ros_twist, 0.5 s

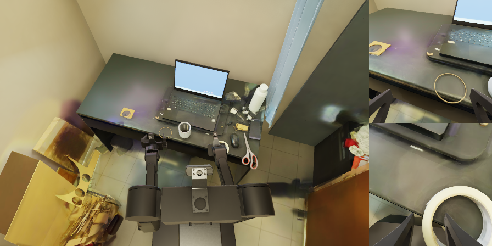R 395 -134 31, 51 5 -86, 9 -100 0, 39. L 447 226 108, 93 0 -36, 1 -100 3, 99. Camera -118 44 1298, 48 0 -88, -2 -100 -1

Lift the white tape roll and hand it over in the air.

right_twist: {linear: {x: 0.001, y: 0.000, z: -0.020}, angular: {x: 0.00, y: 0.00, z: 0.00}}
right_gripper: {position: 0.039}
left_twist: {linear: {x: 0.000, y: 0.000, z: 0.000}, angular: {x: 0.00, y: 0.00, z: 0.00}}
left_gripper: {position: 0.099}
